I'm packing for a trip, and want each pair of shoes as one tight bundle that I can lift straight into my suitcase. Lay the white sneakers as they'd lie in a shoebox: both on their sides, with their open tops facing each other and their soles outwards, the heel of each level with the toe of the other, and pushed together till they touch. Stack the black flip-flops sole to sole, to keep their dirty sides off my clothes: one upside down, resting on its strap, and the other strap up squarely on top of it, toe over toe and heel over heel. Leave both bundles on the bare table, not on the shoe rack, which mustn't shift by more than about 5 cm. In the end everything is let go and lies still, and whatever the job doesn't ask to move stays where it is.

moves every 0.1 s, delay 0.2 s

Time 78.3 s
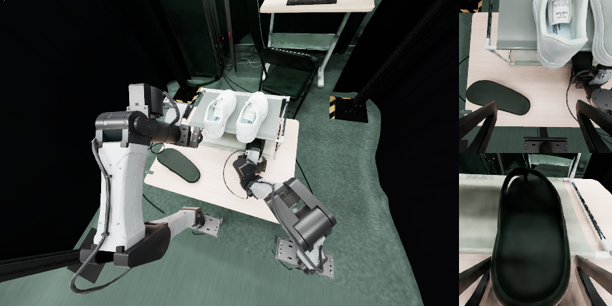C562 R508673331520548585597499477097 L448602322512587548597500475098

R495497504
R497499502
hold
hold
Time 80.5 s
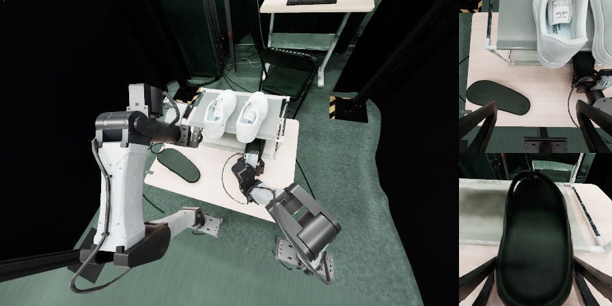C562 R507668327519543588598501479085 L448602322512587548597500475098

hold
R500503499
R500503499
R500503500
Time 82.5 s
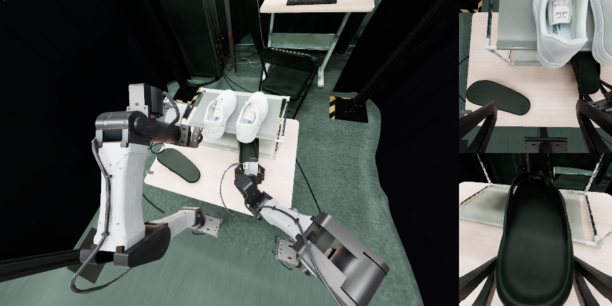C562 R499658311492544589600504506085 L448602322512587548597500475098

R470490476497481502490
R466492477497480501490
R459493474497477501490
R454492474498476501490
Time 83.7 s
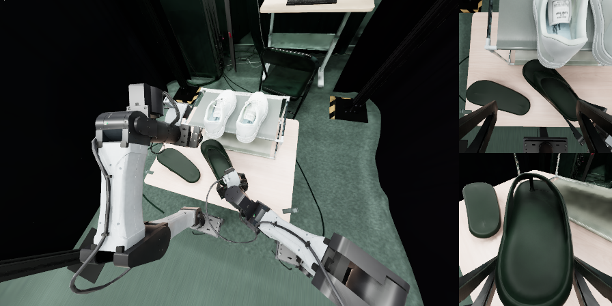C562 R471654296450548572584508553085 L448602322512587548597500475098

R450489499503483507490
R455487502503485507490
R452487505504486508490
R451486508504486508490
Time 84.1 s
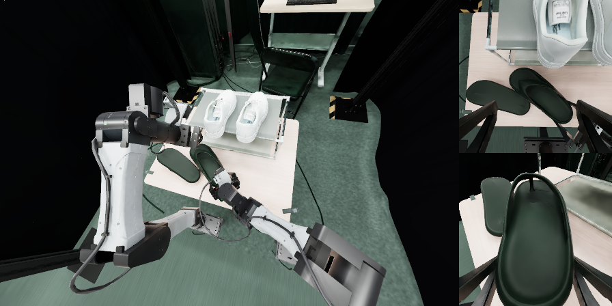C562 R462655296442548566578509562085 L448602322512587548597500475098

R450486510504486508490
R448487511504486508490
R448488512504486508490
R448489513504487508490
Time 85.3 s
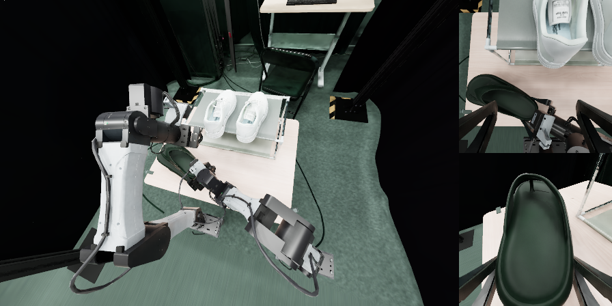C562 R433656307425539554562512578085 L448602322512587548597500475098

R484491503502495505490
R485494503502494504490
R483495504502494504490
R482494504502494504490
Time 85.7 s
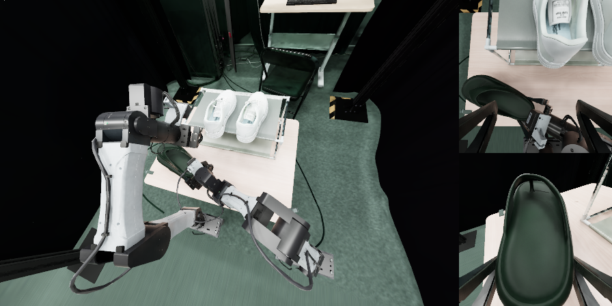C562 R430655307424538553561512579085 L448602322512587548597500475098

R484492503501495505490
R488492502501495504490
R490493501501496504490
R491494500501496504490
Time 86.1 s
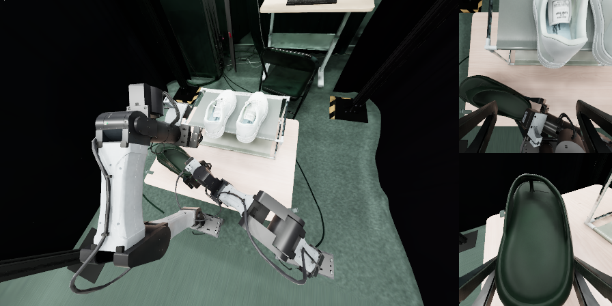C562 R428655308423537552559512580085 L448602322512587548597500475098

R491494500501496503490
R492494501501496504490
R492494500501496503490
R494494499501497503490
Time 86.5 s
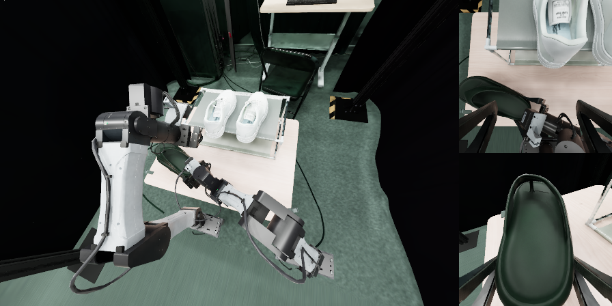C562 R427655308422536551558512580085 L448602322512587548597500475098

R496495500
R498496500
hold
hold
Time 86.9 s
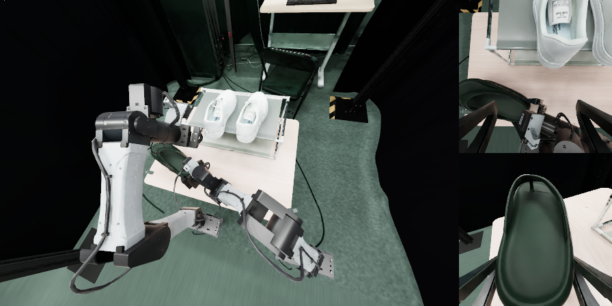C562 R425654308419534549555513582085 L448602322512587548597500475098

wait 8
R501504501
R500507500501501501490
R499513500502501502490
R498517499503502504490
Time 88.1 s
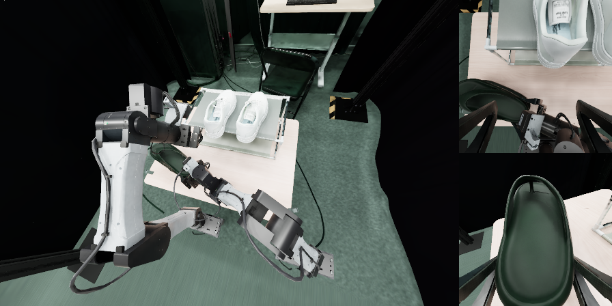C562 R425654308419533549555513582085 L448602322512587548597500475098

R500515499502502503490
R502515498501502502490
R502512497501501502490
R501508497501501503490
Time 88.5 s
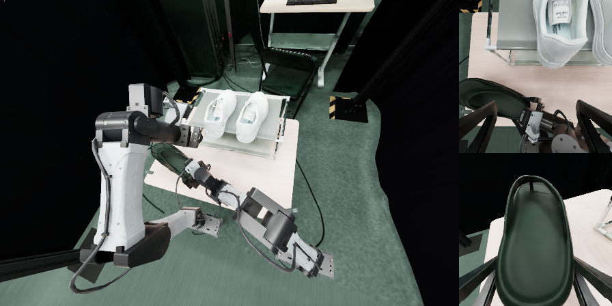C562 R424659309419530550556513582085 L448602322512587548597500475098

R501511496
R502514496
R502515495
R503513495
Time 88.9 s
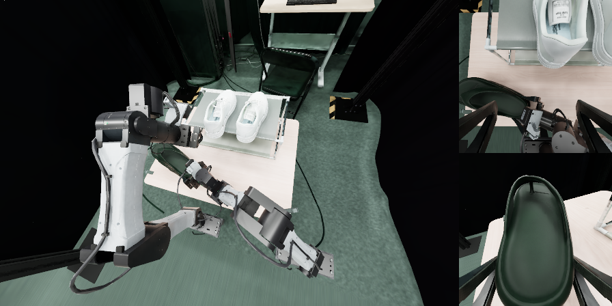C562 R424660309418527551555513582085 L448602322512587548597500475098

R503513495
R503513495
R502512495
R503511495
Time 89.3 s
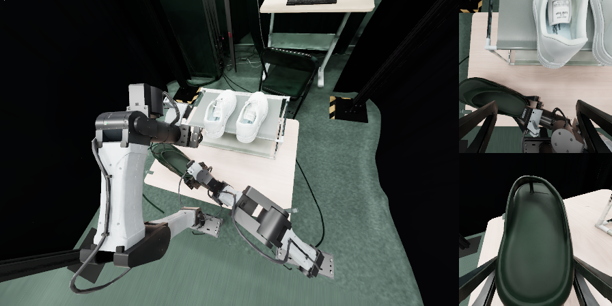C562 R424662309418527551555513582085 L448602322512587548597500475098

R503509495
R503507495
R503507495
R503508495
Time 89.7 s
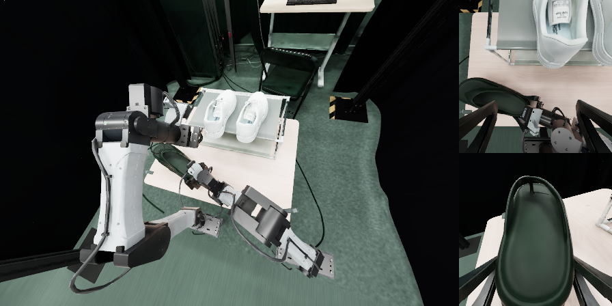C562 R424663309418527551555513582085 L448602322512587548597500475098

R502506495
R501503496
R500502498
R501502499
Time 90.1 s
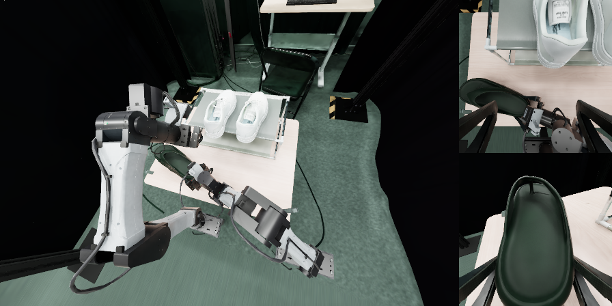C562 R425664308419527551556513582085 L448602322512587548597500475098

hold
hold
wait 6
R500501500500500499514
R501502500500500499514
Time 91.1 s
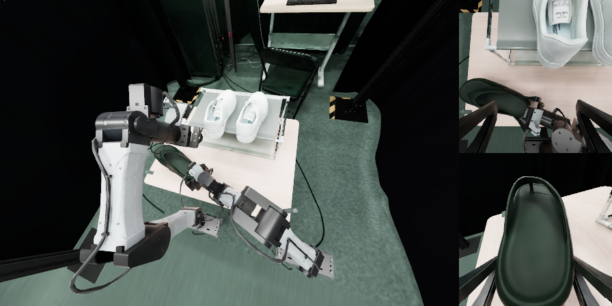C562 R425664308419527552556513582085 L448602322512587548597500475098

R501502500500500499513
hold
hold
hold
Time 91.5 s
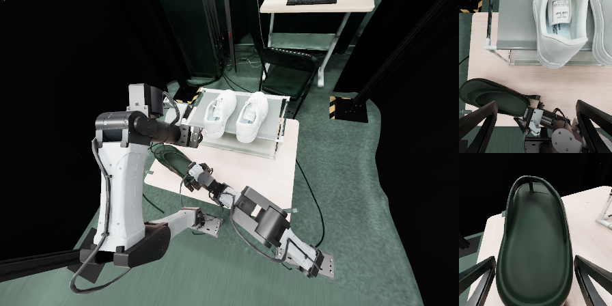C562 R425664308419527552556513582097 L448602322512587548597500475098

R503500498
R505499497
R511495493
R514487492
R518477489
R520468489503500504500
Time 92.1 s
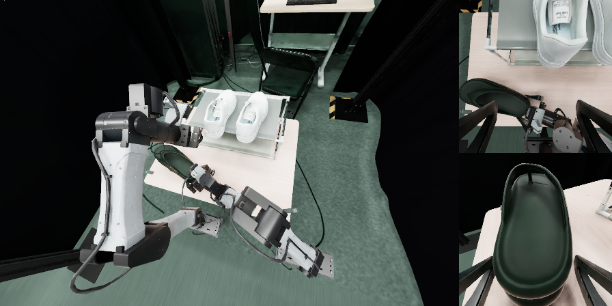C562 R430669305420533550557513581097 L448602322512587548597500475098

R520464490503500504500
R519464491502500502500
R513463493500500498500
R510463495497500494500
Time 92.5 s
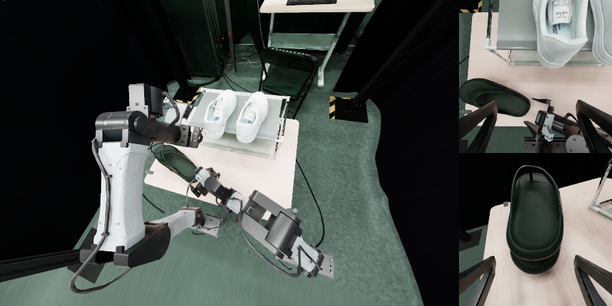C562 R436661300420532551557513581097 L448602322512587548597500475098

R509467496494500490500
R510471497492500487500
R509473497491500485500
R511475495491500484500
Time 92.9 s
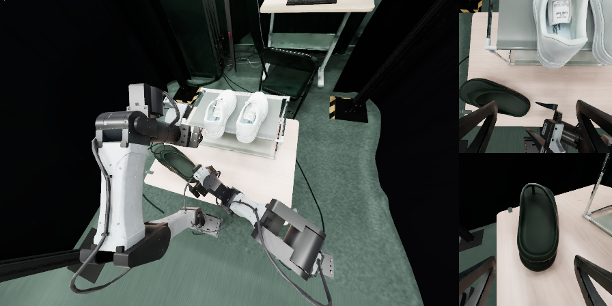C562 R438650299422539549557513581097 L448602322512587548597500475098

R513477494490500483500
R515478493490500482500
R513486494492500486500
R511495495495500490500
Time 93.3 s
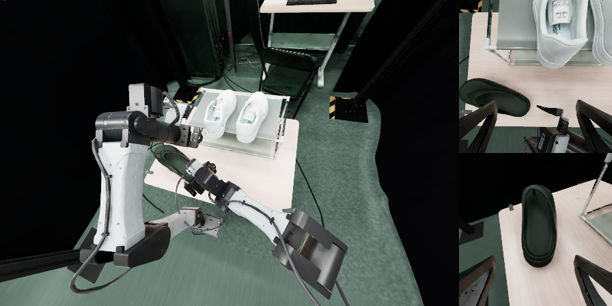C562 R439640298427552545559513580097 L448602322512587548597500475098

R510502496497500493500
R507502499498500495500
R505496501
R503493502
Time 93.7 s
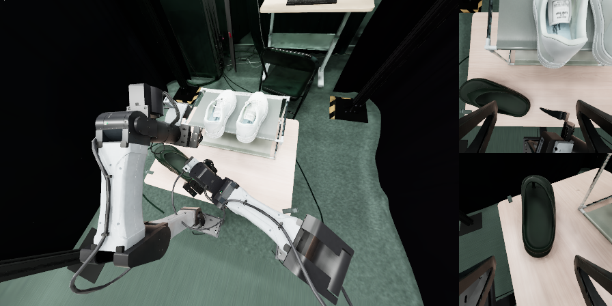C562 R441642296431559542559512580097 L448602322512587548597500475098

R501491502
R499489503
R500491503
R500493502
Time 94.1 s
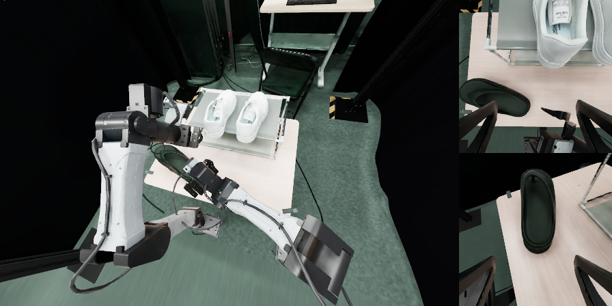C562 R441642296432560542559511580097 L448602322512587548597500475098

R501496501
hold
hold
hold
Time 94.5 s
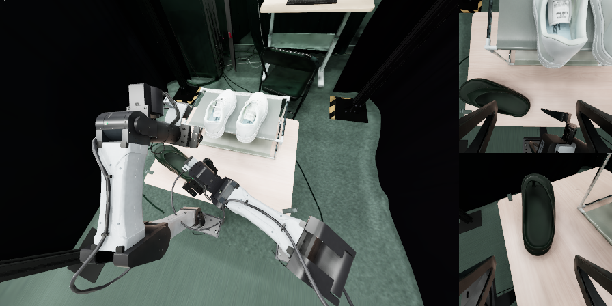C562 R441640296431559543559511580097 L448602322512587548597500475098

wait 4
R508501499498502500500
R516500498496504500500
R530499497493508500500
R541502495490511499500
R544506493488513498500
R545506495487514498500
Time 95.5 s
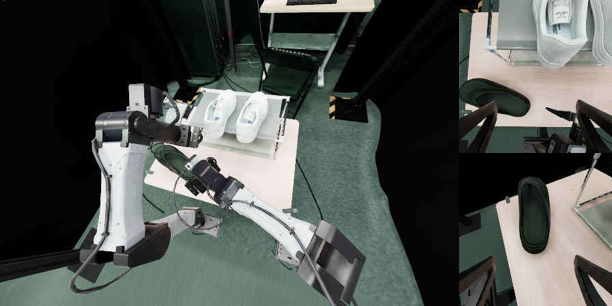C562 R450636297433559546565515575097 L448602322512587548597500475098

R546507497486514498500
R548507499485515498500
R535510497487511498500
R533509496487510498500
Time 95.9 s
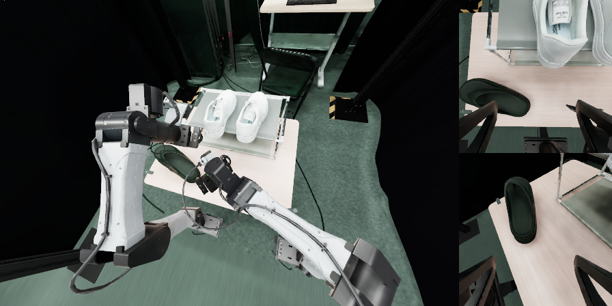C562 R463632298440562550574521563097 L448602322512587548597500475098

R535509497486510499500
R543506499485513499500
R532505498488509500500
R530503495487509500500
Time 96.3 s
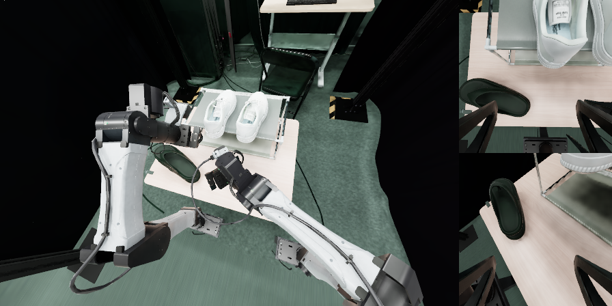C562 R473630300445566552581526553097 L448602322512587548597500475098

R530502496486509501500
R537498499485512502500
R540490500487514503500
R539488497487514504500
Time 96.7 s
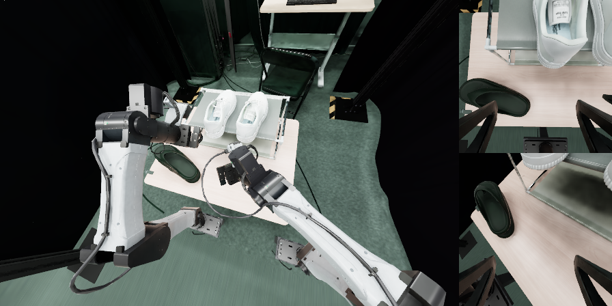C562 R485628302451570552587530540097 L448602322512587548597500475098

R536491495487513503500
R536494494486513503500 L506500500502501500500
R537495493485514503500 L512500501504501500500
R534497492486513503500 L514500501506501500500
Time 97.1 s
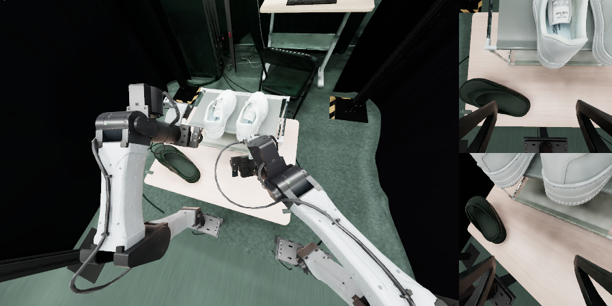C562 R500621304458573555591537520097 L448602322512587548597500475098

R535496490487514504500 L525499502511501499500
R535496488487515505500 L533498504515501498500
R531497488488514505500 L533497505516501498500
R530497488488514505500 L533496509518499497500
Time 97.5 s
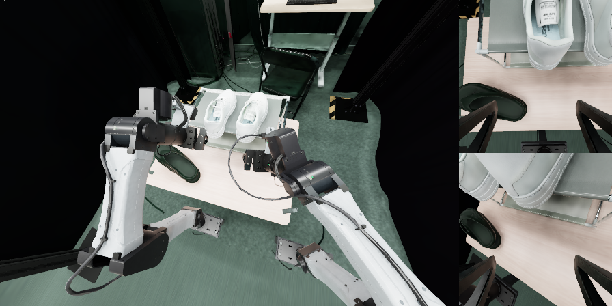C562 R511618304465576555592540504097 L456604321516584552595501469098

R530498487488515505500 L533496512520497496500
R528499488489514505500 L532497512519497496500
R529499487489515506500 L534495512521496494500
R531499487489516506500 L535493513522495492500
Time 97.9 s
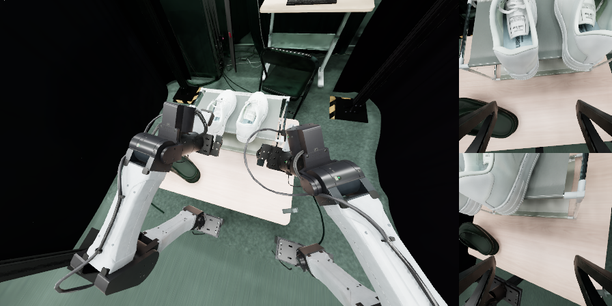C562 R523614302471578555589543486097 L469607320520576561593504463098

R526500488490514506500 L531492511520495492500
R527501487490515506500 L532491512521494490500
R528501487490517507500 L534490513522493489500
R524502489491515506500 L528491511519494490500
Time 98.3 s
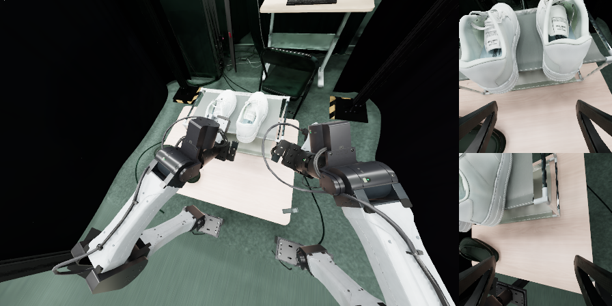C562 R535612300478580555582546466097 L483610321525564573593506463098

R524501489491515506500 L527489512518494488500
R522502489491514506500 L524487513517493487500
R523502490492514506500 L524491511515493488500
R514504492493509506500 L519491509512495491500
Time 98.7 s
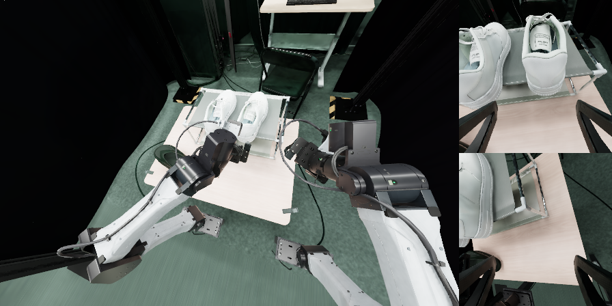C562 R544610298484582555574547452097 L491611322528552581593505464098

R509506493493507505500 L509491509508495493500
R507505494494507505500 L501491508506495495500
R508504495494507505500 L499493505504496496500
R508505496495506505500 L499497504503497498500
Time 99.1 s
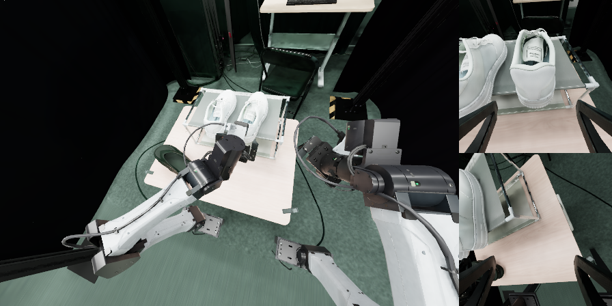C562 R549610296488583554567547443097 L496609323530544585594502466098

R506505496495505504500 L499498503502497498500
R505506496494505504500 L499499502
R504506497495505504500
R506506497495505504500
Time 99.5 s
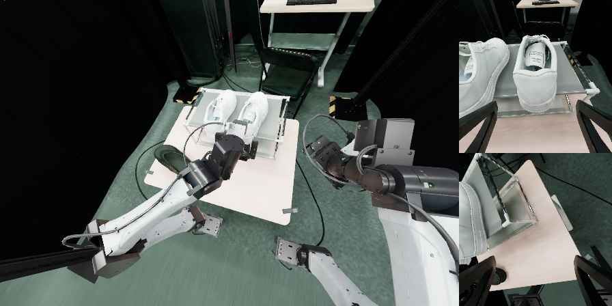C562 R553609295490584554562548438097 L495608324528541587595501469098

R503508498495503504500
R500507499495502504500
R497507500495500503500
R496507500496500503500
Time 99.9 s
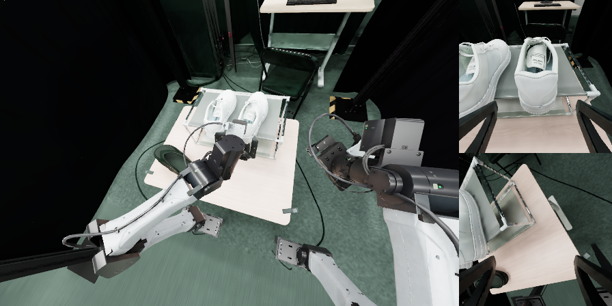C562 R555608294492584554559548435097 L495608324528541587595501469098

R497508500495500503500
R497509500495500503500
R497509501495500503500
R497506501497500502500
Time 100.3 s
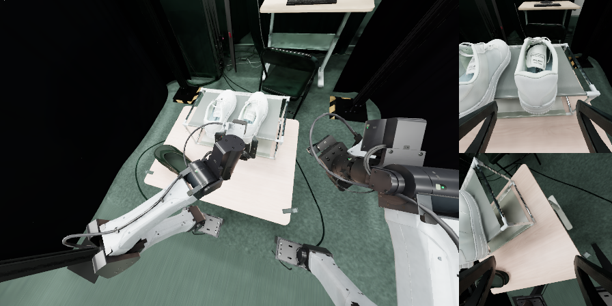C562 R555609294491584553558547434097 L495608324528541587595501469098

R498502500
hold
hold
hold
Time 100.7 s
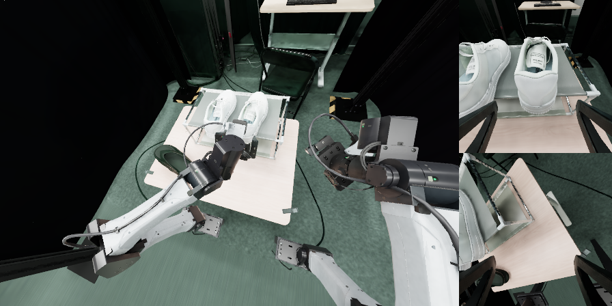C562 R555610294489586550557547433097 L495608324528541587595501469098

hold
L502505503
L504508506500499501500
L508514513501498500500
L510516519502497499500
L509514523504497498500
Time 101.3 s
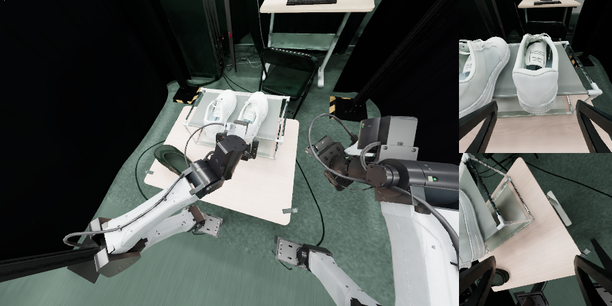C562 R555610294489586550557547432097 L497612325527542586595502469098

L507508524504498497500
L503500521505498496500
L503497518505499497500
L505498515504501497500
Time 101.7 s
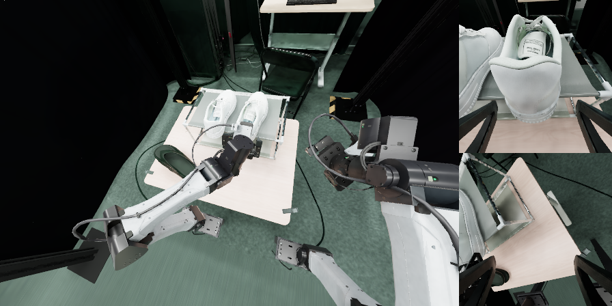C562 R555610294489586550557547432097 L499619331524543587596502472098

L505500514503501498500
L503500513
L503499511
L503499510
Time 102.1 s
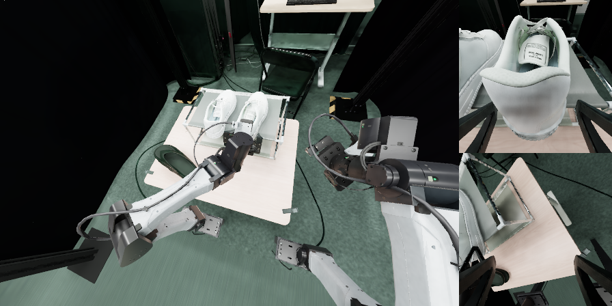C562 R555610294489586550557547432097 L501620335525540588596501472098

L503501510
L503501509
L501499507
L500497505
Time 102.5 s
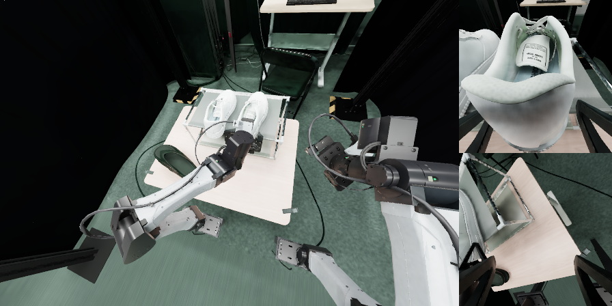C562 R555610294489586550557547433097 L501621337525540588596501472098

L500497504
L500497504
L500497504
L500498503
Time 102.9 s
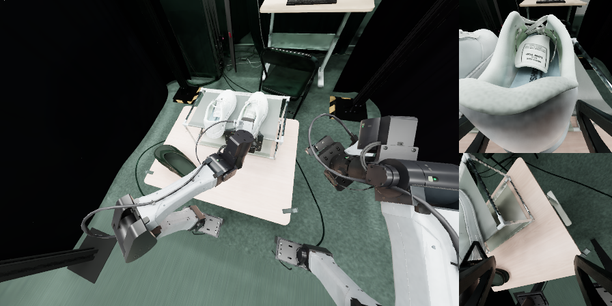C562 R555610294489586550557547433097 L502621337525540588596501472098

L500499502
hold
L500499500501500500460
L500500500500500500460
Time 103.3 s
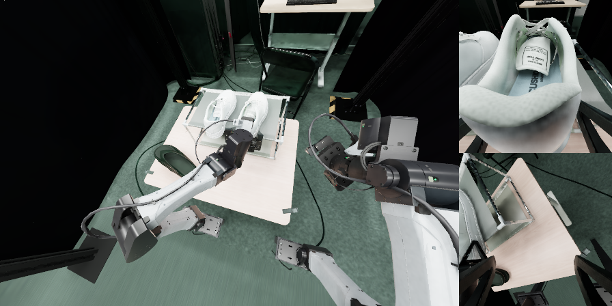C562 R555610294489586550557547433097 L502621338526539588596501471098

L500500500500500500460
L500500499500500500460
L500500499500500500460
L500494498
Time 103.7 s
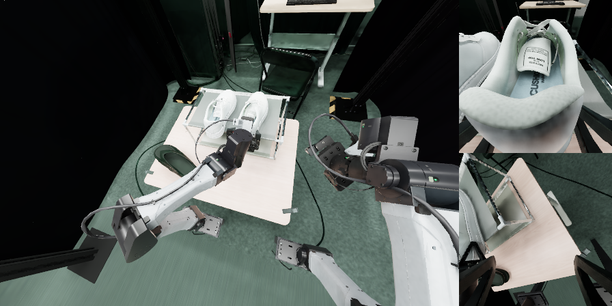C562 R555610294489586550557547433097 L501621338526539589596501472084

L500489497
L499475494
L498462492
L496448490
L495437488
L495442489504499496490
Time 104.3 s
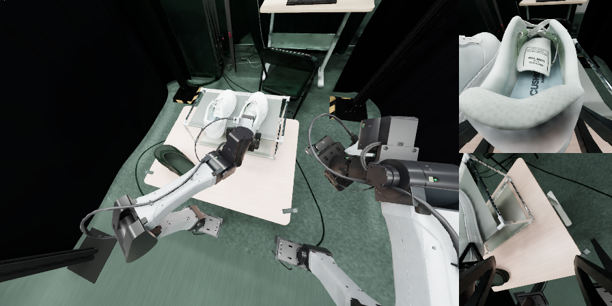C562 R555610294489586550557547433097 L501617337524545586596505471084

L496449493507499493490
L496455497509498491490
L498457499509498491490
L499456501510498490490
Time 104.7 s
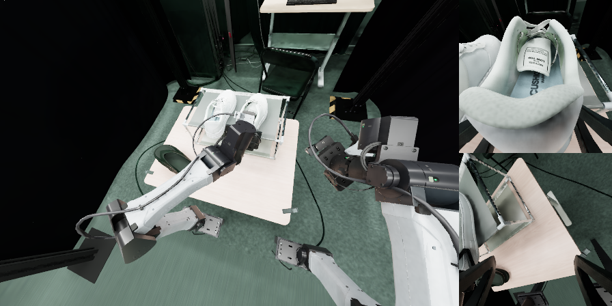C562 R555610294489586550557547433097 L500615335523549584595507470084

L499456501510498490490
L500458501510498490490
L500465501509498491490
L500477503506498494490
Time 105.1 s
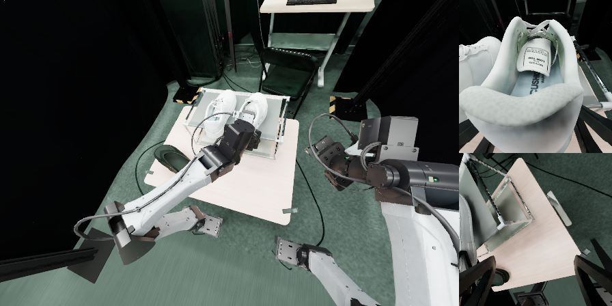C562 R555610294489586550557547433097 L500608334525544586595504470084

L500491504503498497490
L501500503
L501504502
L501505502
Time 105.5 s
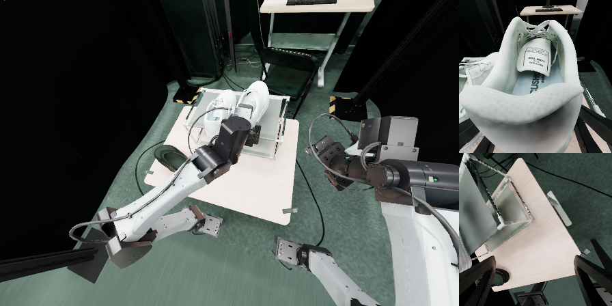C562 R555610294489586550557547433097 L500603335526539589596502472084

L502505502
L502505501
L502505501
L501505501
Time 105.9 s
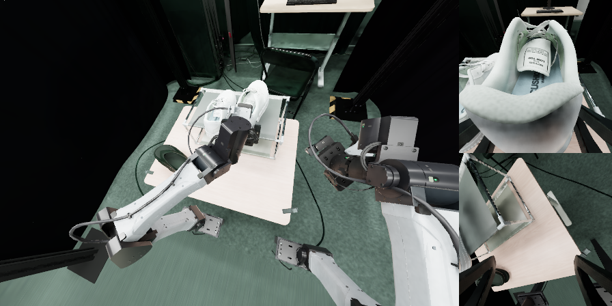C562 R555610294489586550557547433097 L500602335526538589596501472084

L501504500
L500502500
hold
hold
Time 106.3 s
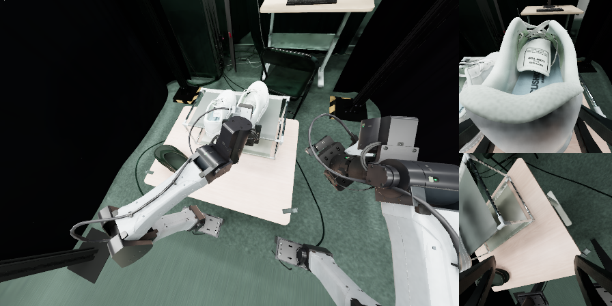C562 R555610294489586550557547433097 L500603335525539589596502472083

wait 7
R499502499503493496500 L502491494498505499490
R499504499505487492500 L504480488496509498490
R498507498506483489500 L504469477494515497490
R498510498506482488500 L502460469494518495490
R498510499505483489500 L497463467494517495490
R498510500505483489500 L491469460494517496490
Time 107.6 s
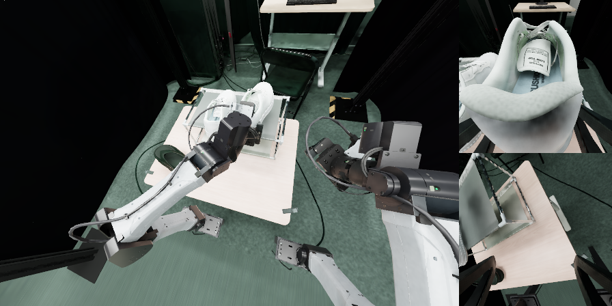C562 R555610293490583555568546442097 L503598331536542583592497462083

R498509501505483490500 L488475456493517498490
R497509501505483490500 L486479452492517499490
R497508501504486492500 L489485463493514499490
R496508500504486492500 L487489462493513499490
